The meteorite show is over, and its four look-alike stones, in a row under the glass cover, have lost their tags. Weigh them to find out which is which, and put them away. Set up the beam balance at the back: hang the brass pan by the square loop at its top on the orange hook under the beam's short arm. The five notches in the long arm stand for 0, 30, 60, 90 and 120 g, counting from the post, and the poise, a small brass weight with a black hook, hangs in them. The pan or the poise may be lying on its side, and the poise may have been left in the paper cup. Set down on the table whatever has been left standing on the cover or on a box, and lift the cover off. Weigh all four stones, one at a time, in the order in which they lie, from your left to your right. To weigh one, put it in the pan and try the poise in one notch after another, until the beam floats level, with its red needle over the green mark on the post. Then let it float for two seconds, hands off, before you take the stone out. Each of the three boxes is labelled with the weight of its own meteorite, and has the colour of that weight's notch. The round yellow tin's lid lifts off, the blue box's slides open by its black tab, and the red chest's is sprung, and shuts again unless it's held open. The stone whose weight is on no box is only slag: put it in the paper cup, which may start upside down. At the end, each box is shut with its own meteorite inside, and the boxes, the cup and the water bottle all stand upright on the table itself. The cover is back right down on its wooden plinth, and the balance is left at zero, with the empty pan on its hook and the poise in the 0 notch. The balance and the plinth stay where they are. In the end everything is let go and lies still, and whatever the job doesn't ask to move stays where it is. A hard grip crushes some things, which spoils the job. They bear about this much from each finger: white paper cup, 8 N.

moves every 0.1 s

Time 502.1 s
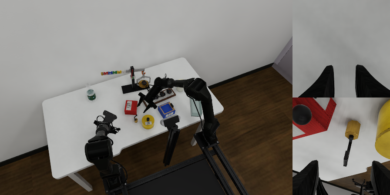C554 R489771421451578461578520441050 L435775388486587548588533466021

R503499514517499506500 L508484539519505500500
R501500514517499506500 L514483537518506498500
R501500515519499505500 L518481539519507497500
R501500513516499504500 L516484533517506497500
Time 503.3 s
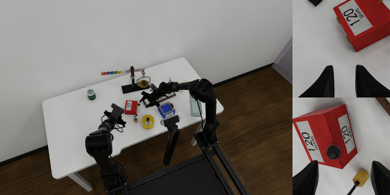C554 R492773434445584501579552469050 L455769405518567572586525455021

R500499513516497501500 L536503496496512487500
R500499515518496500500 L537507490493513488500
R501499517520496499500 L538509485490514488500
R501498513517497499500 L531508487492511490500
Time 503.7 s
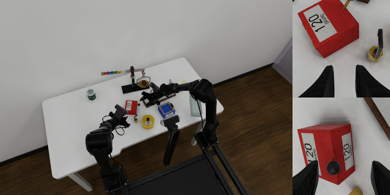C554 R493774438446583514581556483050 L465771401534569563582511444021

R501498515518497499500 L527508487492510491500
R502497517520497498500 L524508488492509492500
R502497521524496496500 L519506491493507494500
R503497523525495495500 L514503495496505496500
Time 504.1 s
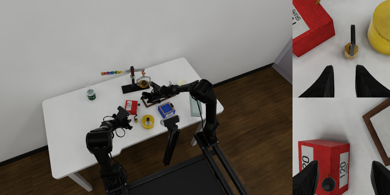C554 R494774444448580528583555497050 L470773397542572555578502438021

R503496524526495494500 L509500499499504497500
R504497524526494493500 L508500500500503498500
R504497524526495492500 L507500500500503498500
R503498524526495491500 L507500501500503498500
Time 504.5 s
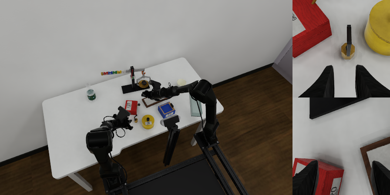C554 R496771451451574546587548515050 L470773397544572554578501437020

R503500524525496490500 L506499501
R503501525524497489500 L504499501
R503500526524498489500 L502500500
R503499527524498488500
